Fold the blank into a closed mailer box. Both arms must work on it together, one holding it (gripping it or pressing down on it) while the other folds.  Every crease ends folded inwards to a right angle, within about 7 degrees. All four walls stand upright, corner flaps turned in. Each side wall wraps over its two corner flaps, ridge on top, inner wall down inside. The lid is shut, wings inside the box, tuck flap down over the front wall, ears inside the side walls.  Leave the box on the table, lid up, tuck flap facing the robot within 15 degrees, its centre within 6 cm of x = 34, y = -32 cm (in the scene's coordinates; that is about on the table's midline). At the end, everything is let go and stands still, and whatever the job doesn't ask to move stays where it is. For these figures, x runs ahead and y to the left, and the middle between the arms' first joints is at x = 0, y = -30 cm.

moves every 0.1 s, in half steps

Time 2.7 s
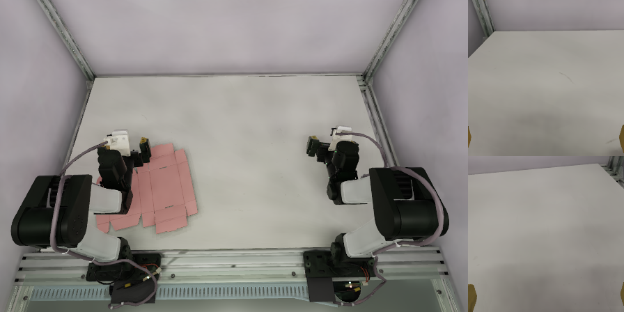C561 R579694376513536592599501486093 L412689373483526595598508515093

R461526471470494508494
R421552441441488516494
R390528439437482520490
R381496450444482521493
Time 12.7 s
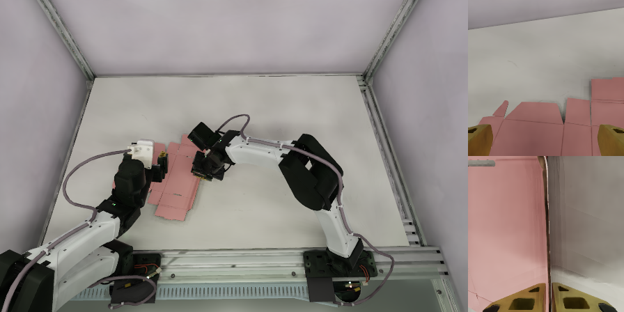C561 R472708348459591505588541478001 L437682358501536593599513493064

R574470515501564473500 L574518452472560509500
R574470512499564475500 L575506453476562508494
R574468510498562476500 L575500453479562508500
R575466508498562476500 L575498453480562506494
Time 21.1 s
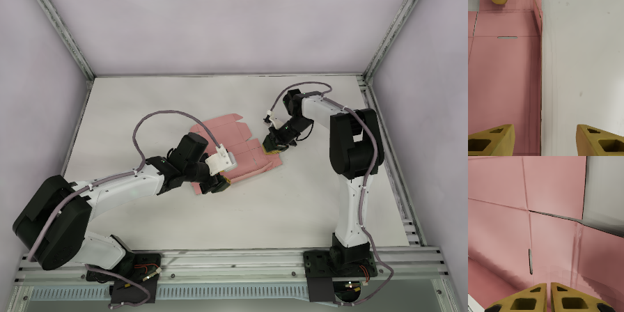C561 R526706369442579480574561527000 L495692341565572524535500406037

R502434472493530516500 L500498503
R524418440493546521500
R541412425496558524500
R547432407496550527500
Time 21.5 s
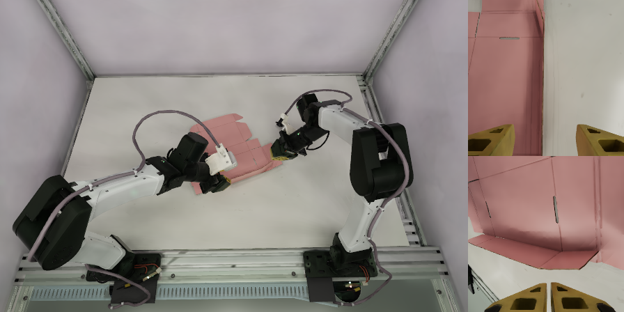C561 R531695357435575490574566511000 L495692342565572525536500407037

R541450399496536527500
R529470392496518527500
R526482386496508527500
R514490425498504520500
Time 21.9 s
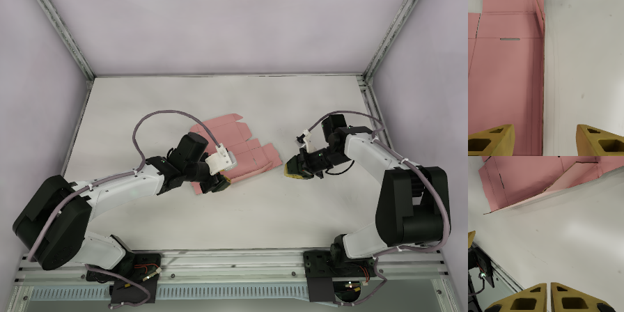C561 R538689340428569499569572502000 L495692342565571525536500407037

R505496457498502514500
R495498482496500510500
R494504486495500509500
R495504487495500509500
R495502487495500509500
R495502487496500507500
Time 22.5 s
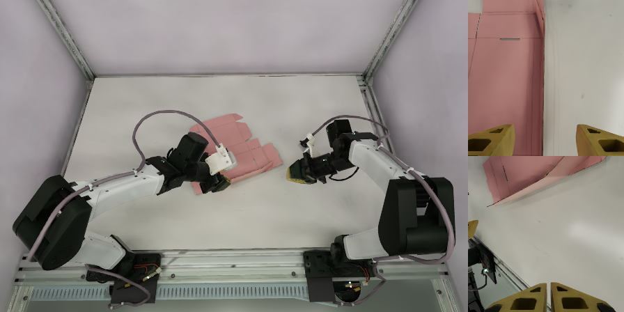C561 R539689337426567500567574502000 L495692342565571525536500407037

R495504487496500507500
R496502490496500507500
R498500496
hold
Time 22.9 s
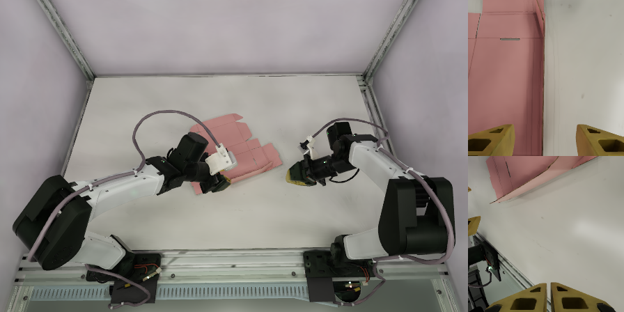C561 R538689336424565499565576501000 L495692342565571525536500407037

hold
hold
hold
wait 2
L514520511503502497500
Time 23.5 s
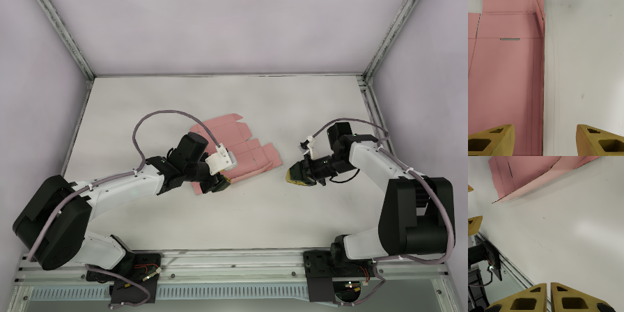C561 R538689336424564499564576501000 L495692342566571525536500407037

L526534519507502493500
L529542522507502493500
L519548512503502497494
L512536508503500497494
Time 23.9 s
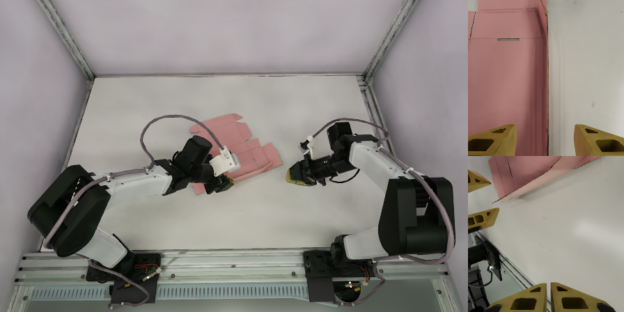C561 R538689336424564499564576501000 L498698344567570526536501407033

L506530506
L501530501500500500500
L500530500
L500528500
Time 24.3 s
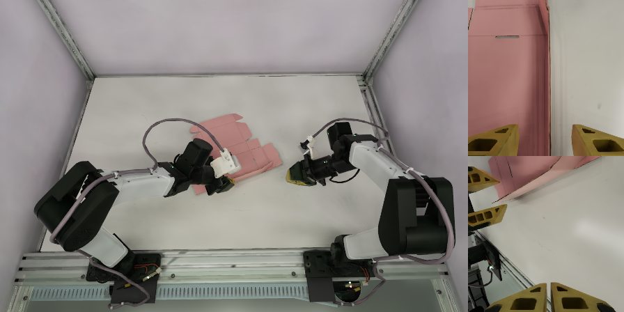C561 R538689336424564499564576501000 L498701345567569527536502407032

L499524499497500503500
L496526496496500504500
L494526494493500504500
L493526493493500504500
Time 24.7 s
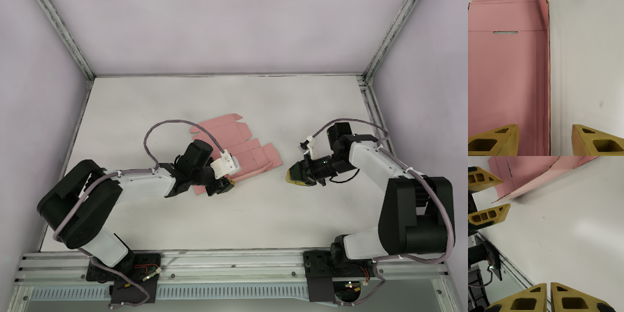C561 R538689336424564499564576501000 L498703345567569526536501407032

L493524493494500506500
L493520493494500506500
L494518494496500504500
L494518494496500504500
L494518494496500504500
L494518494496500504500
L494516494496500504500
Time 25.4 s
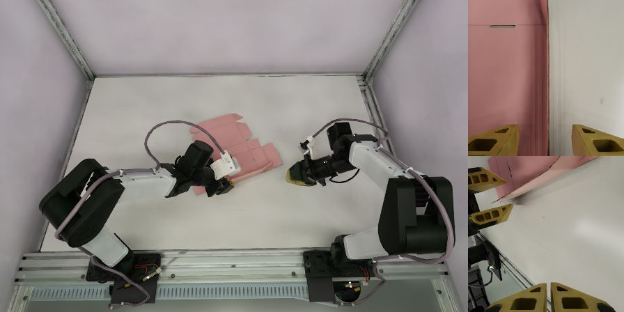C561 R538689336424564499564576501000 L498704344566570526536501407032

L496512496
L497506497
L497504497
L497504497
L497504497
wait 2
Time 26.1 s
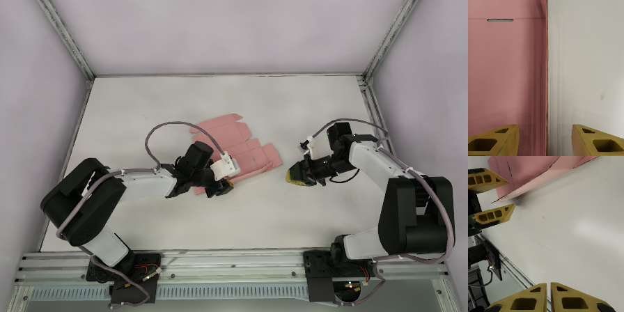C561 R538689336424564499564576501000 L497705344566571525536500407032

L499502499499500501484
L499502499499500501484
L499502499499500501492
hold
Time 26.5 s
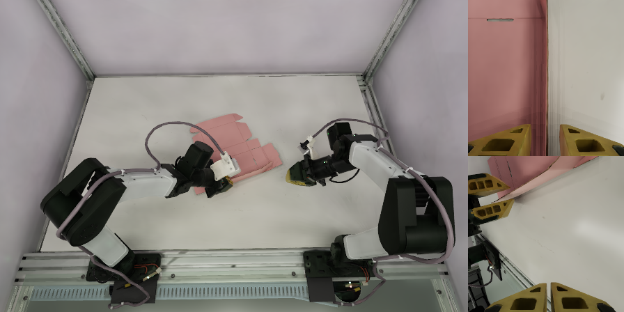C561 R538689336424564499564576501000 L497705344566571525536500407016

hold
hold
L500500500500500500484
L501498501500500500484
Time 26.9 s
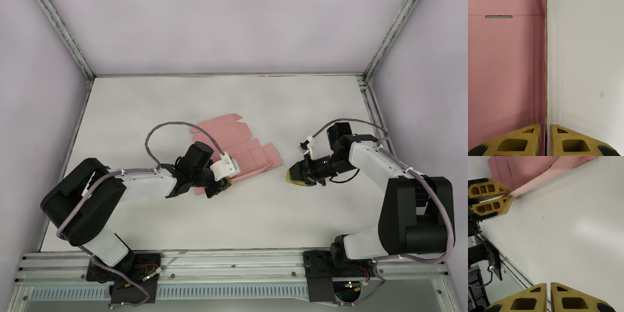C561 R538689336424564499564576501000 L497706344565572525536500407003

hold
hold
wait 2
L500502494497504500500
L498506484496510502500
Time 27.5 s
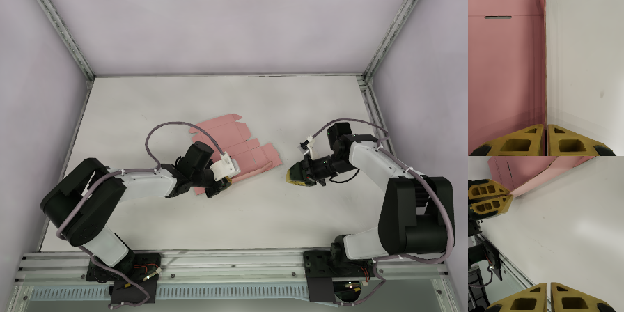C561 R538689336424564499564576501000 L497706344565572525536500407001

L491488480496524502500
L483470478496540499500
L478460479496548490500
L477452484500548480500
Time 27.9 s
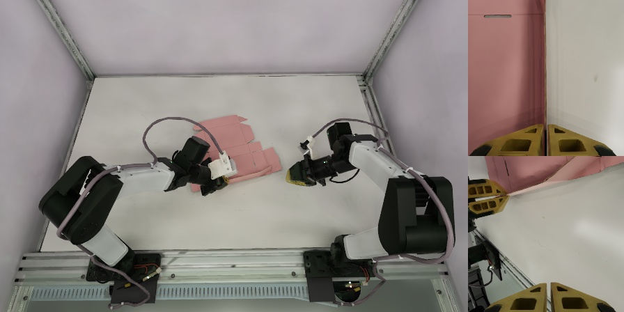C561 R538689336424564499564576501000 L494705343566573515524498403001

L483450486502546474500
L491446489505542472500
L497446494506536473500
L504452493507528476500
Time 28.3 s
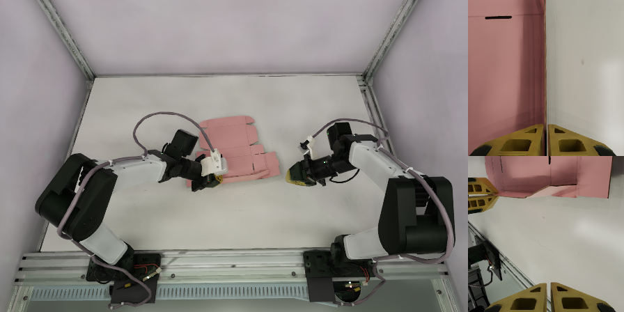C561 R538689336424564499564576501000 L490702343572569505509497400001

L506460497505520480500
L503466503502514483500
L499466510502510486500
L498468514502508486500
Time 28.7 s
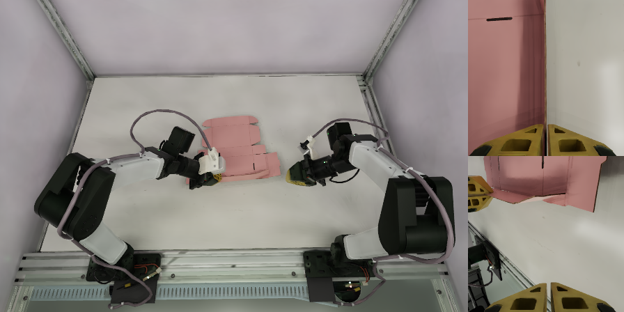C561 R538689336424564499564576501000 L489700343575567503505499400001

L500474508501508487500
L503478503498506487500
L504480501498506487500
L506480500498506487500
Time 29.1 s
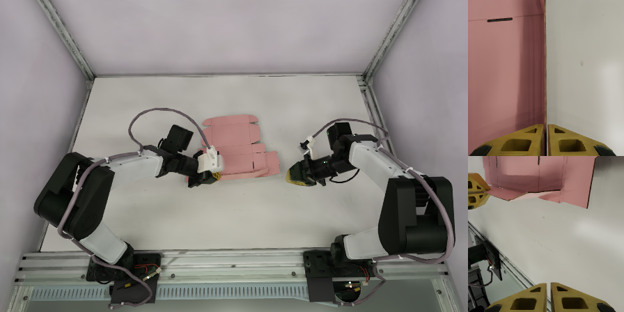C561 R538689336424564499564576501000 L489700344575566502504499400001

L506480500500506489500
L506480500500506489500
L506482500498504490500
L504486501498504493500
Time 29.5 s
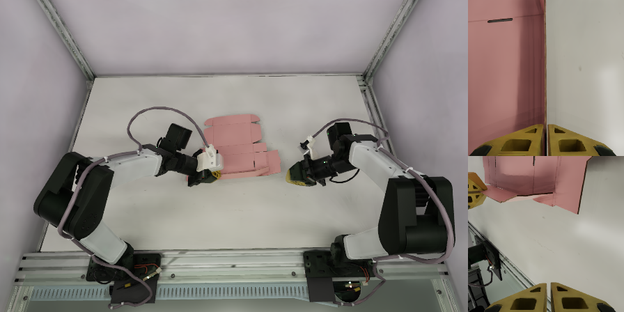C561 R538689336424564499564576501000 L489698345578563501502499400001

L504492498
hold
hold
L499504499
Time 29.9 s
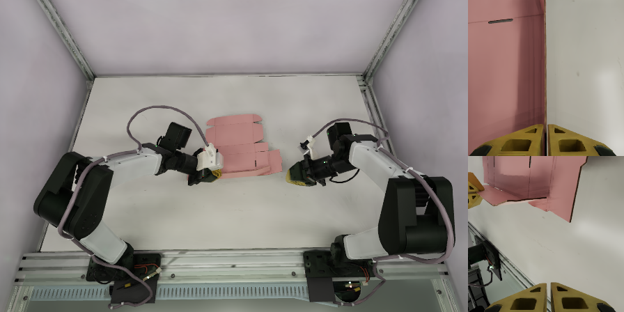C561 R538689336424565499565576501000 L490697344579562500501498400001

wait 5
R472508509501506496500
R444514518501510493500
R437514526505512491500
R439502538511508497500
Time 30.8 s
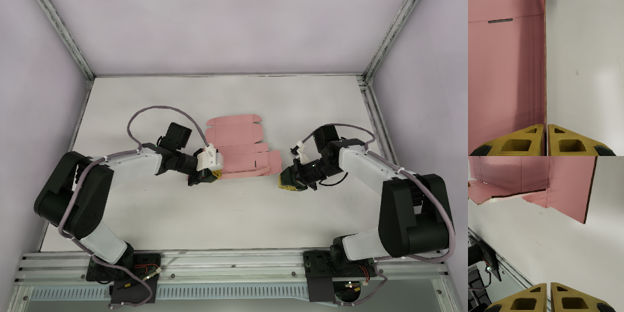C561 R532693333427568494568573495000 L490697344578562500501498400001

R443492548516504501500
R452488565516500501500
R458490579513498501500
R467486601514502502500
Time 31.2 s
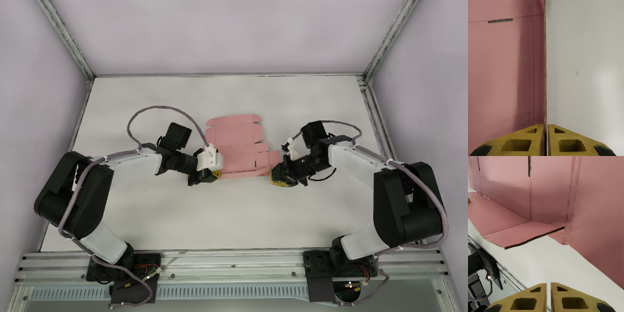C561 R526695339428569493569572494000 L490697344578562500501498400001

R467480607518502504500
R461480593517502505500
R458482579517502505500
R456484560516500504500
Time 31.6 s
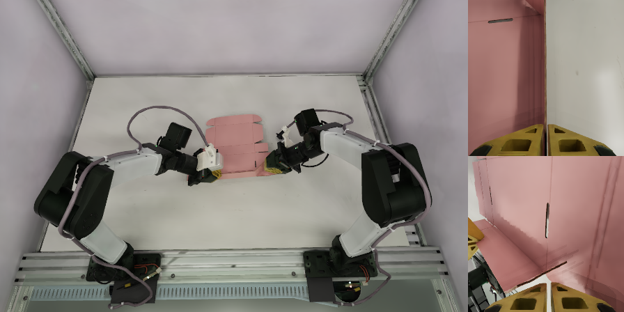C561 R523695349428569495569572494000 L490697344578562500501498400001

R455484551516500504500
R460484542516498504500
R464486535516498504500
R485484527514496500500
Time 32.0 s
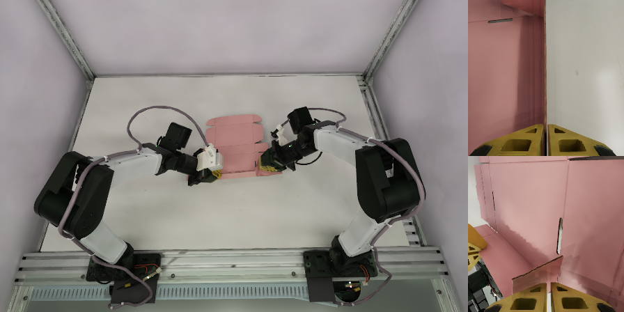C561 R520696350428569494569572494000 L490697344578562500501498400001

R502482524511496497500
R528474538510494490514
R551470545507494484506
R555472567505496483507
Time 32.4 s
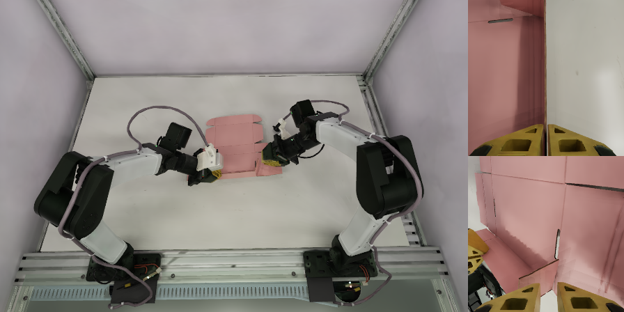C561 R524693355431572495573569497007 L490697344578562500501498400001

R548478574505496483500
R533486567502494486500
R527488570503494489508
R526488574504496490508
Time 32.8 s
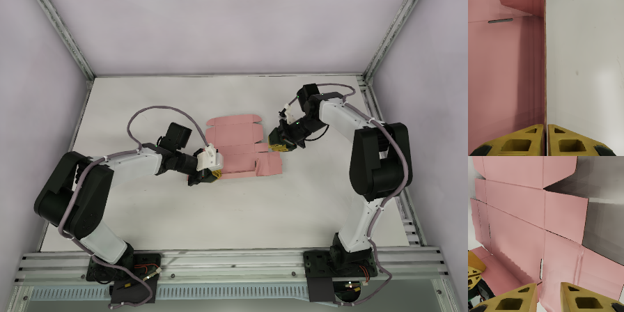C561 R529691366436576495577564497013 L490697344578562500501498400001

R523486577505498491500
R513496576506498494512
R502504568504498498512
R497510561504498501506
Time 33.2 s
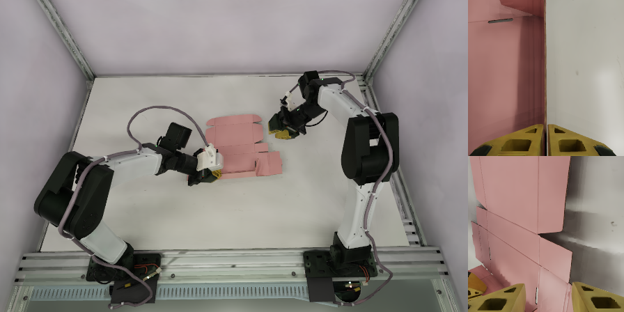C561 R531691378438578496578562498028 L490697344578562500501498400001

R496510551
R495502545
R495498543506500503506
R495496537507500504506
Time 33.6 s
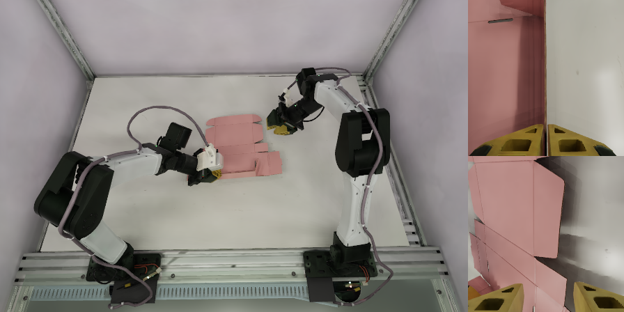C561 R531694385438578496578562498032 L490697344578562500501498400001

R497498533506500503500
R496498530506500503500
R495496531507500504500
R495496531507498504500
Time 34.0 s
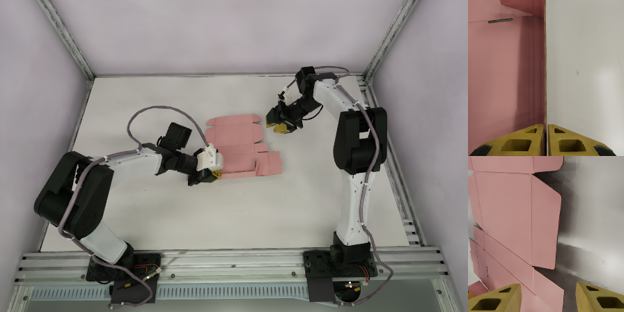C561 R530695387438578497578562498033 L490697344578562500501498400001

R495496531507498504500
R496494527506498503500
R496492518
R496490513
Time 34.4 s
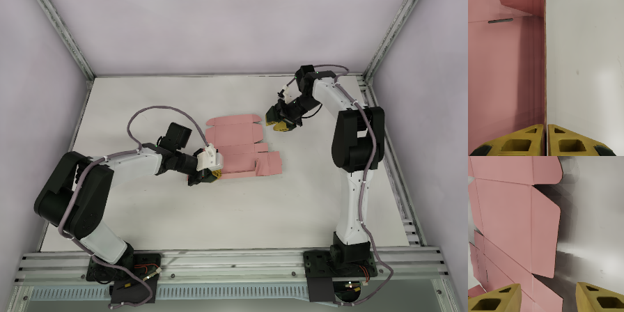C561 R530696389438578497578562499033 L490697344578562500501498400001

R496492513506500503500
R496494513506500503500
R496494513506500503500
R496494513506500503500
R496492513
R497494511
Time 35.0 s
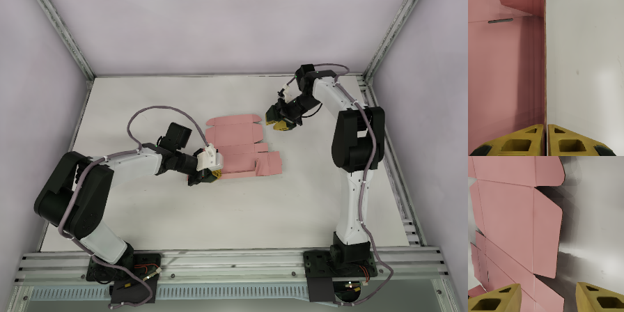C561 R530695390437578498578563499033 L490697344578562500501498400001

R497498509
R497500506
R497500506
hold
hold
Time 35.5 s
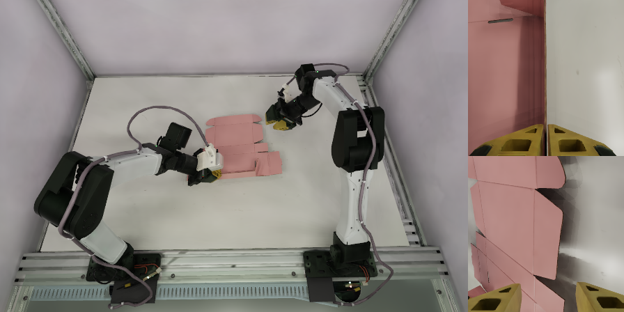C561 R530695390437578498578563499033 L490697344578562500501498400001

hold
R499496501
hold
hold
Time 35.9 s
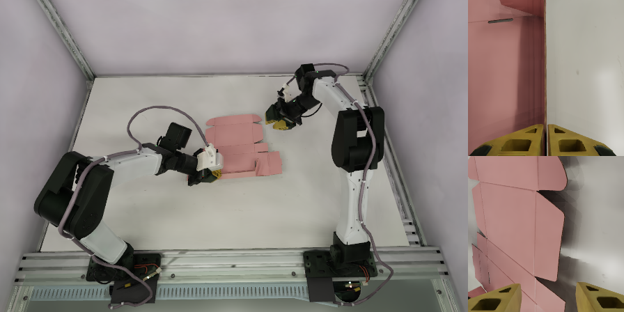C561 R530695391437578498578563500033 L490697344578562500501498400001

hold
R495526509503500500500
R489556517507500501500
R488572519507500501500
R482580502497502500500
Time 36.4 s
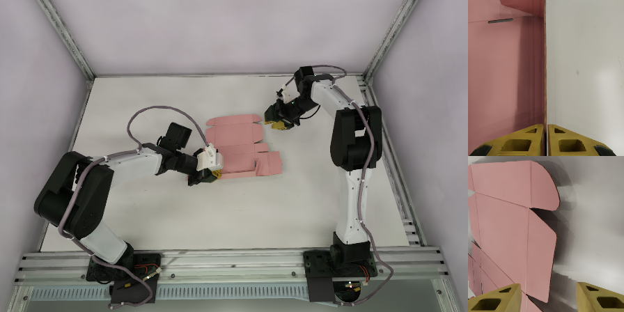C561 R529700394436577502577564502033 L490697344578562500501498400001

R477572489493502499500
R471548487493502499500
R466532484493502499500
R457522484493500499500
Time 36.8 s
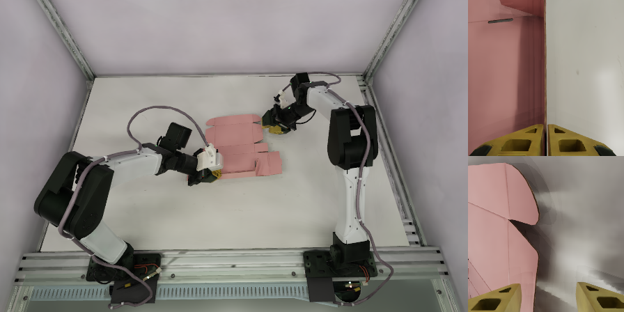C561 R527706394436577502577564501033 L490697344578562500501498400001

R454520481491500497500
R466520481490500496500
R470516482490502496500
R474510484490502496500
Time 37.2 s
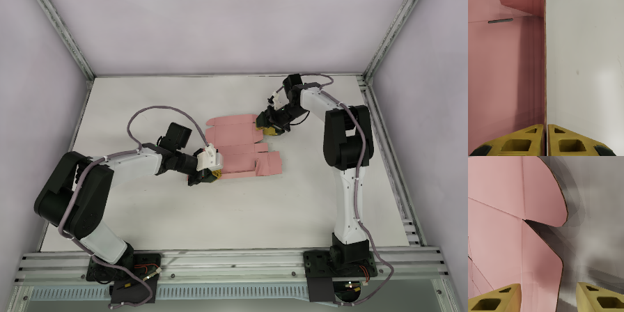C561 R522707393436577500577564500033 L490697344578562500501498400001

R476506485493502496500
R480500486493500493494
R484492485493500490494
R491490489494500489486
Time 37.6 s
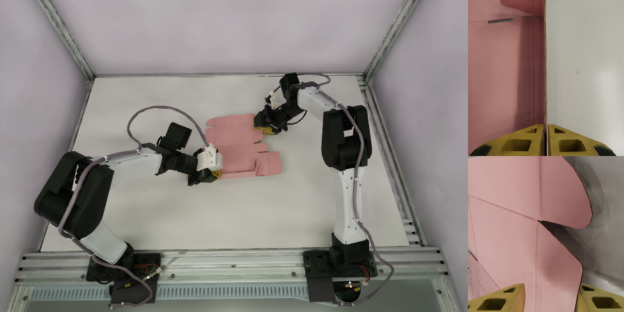C561 R520705393435576500576565501026 L490697344578562500501498400001

R497494489493500487489
R501502484493500487487
R500506483491500489492
R500512480491500489492
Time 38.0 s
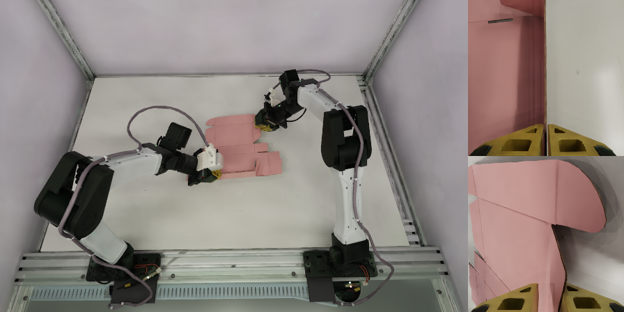C561 R519703394435576501576565501009 L490697344578562500501498400001

R500514480491500489500
R501512482491500489500
R501512482491500489500
R501512482491500489500
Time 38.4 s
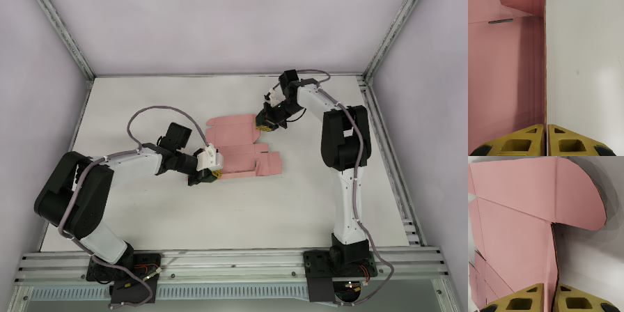C561 R519703393436577500577564501004 L490697344578562500501498400001

R501512484493500490500
R503510489494502492496
R503508494496502496500
R504506498
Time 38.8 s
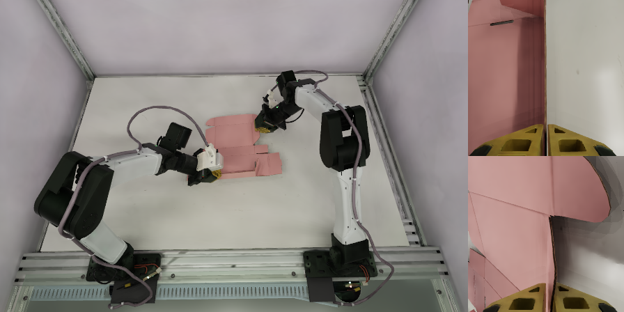C561 R519704392438579498579562500001 L490697344578562500501498400001

R506506497
R504506498
R504506498
R504504498
R504504498
R504504498
R503504497
R503504497
R503504497
R503504497
R501504496
R500504497
R501504496
R501504499
R503504497
R500504497
R500504497
R500504497
R501504499
R501504499
R500504497
R500502497
hold
hold
R501502499
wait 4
R497498506510498504500 L500506500502498504500
R493492513520498508500 L499514501502498507500
R492490514526496511500 L500520503502498510500
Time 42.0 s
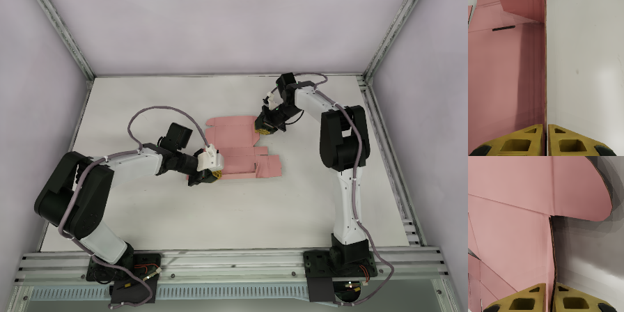C561 R519707391438579499579562499001 L490698344578563500500499400002

R490474516531496513500 L497526503500498511500
R492456517536494515500 L496528504500496514500
R492446517539494515500 L496528507500496514500
R490446516541494515500 L496530507503496517500
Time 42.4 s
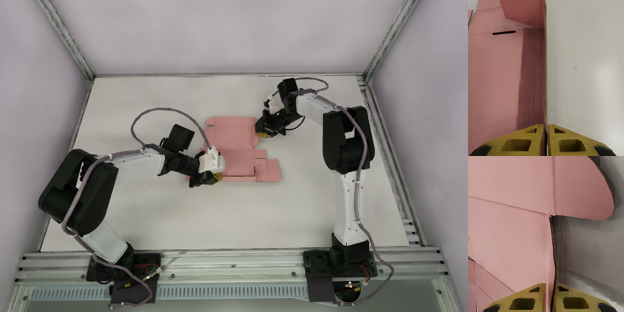C561 R519708390436577504577564503001 L490701343577564498499497400001

R490444516541494515500 L497530509505496518500
R492444512540494513500 L497530511505494518500
R494446506537494510500 L496528513505494518500
R496446502533494506500 L496522513505496515500
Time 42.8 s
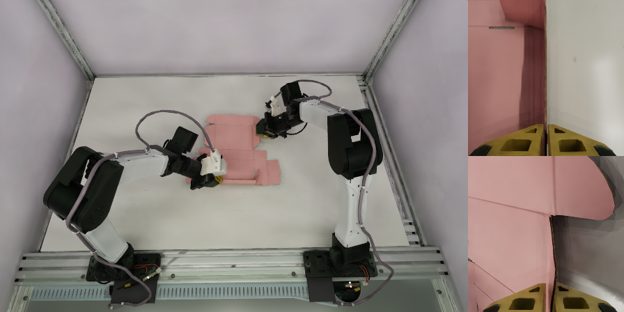C561 R519707389434574511575565507001 L490704343574567497499496400001

R496444496526494502500 L498514514505496513500
R496440493521494498500 L498512514506496511500
R497438492520494497500 L495512514506494511500
R494434489518494498500 L493512516506494511500
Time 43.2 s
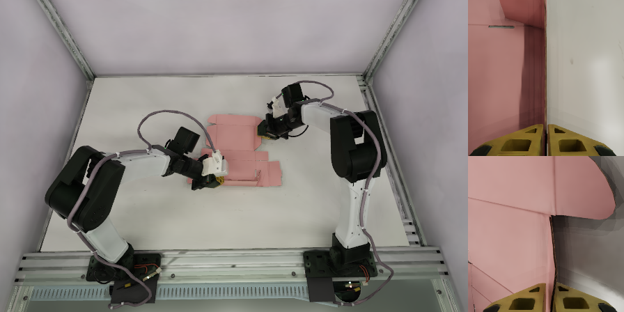C561 R521706388437576515577563508001 L491704342574568496498496400001

R490430485516492498500 L491512519506494511500
R487428485514492500500 L491510519506494511500
R484426482514490502500 L489510517507492510500
R483428478511488505500 L488510516507492510500
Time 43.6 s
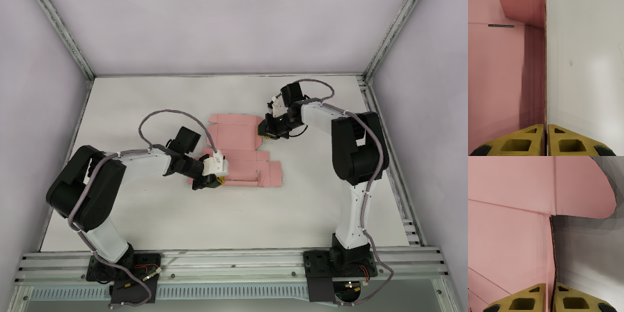C561 R521705387440578517580560508001 L492704342573568495497495400001

R482430475509488508500 L488510516506492508500
R481432471507488510500 L489510514506494508500
R481434468506488508500 L489508514506494508500
R481436465506488508500 L489508514506494508500
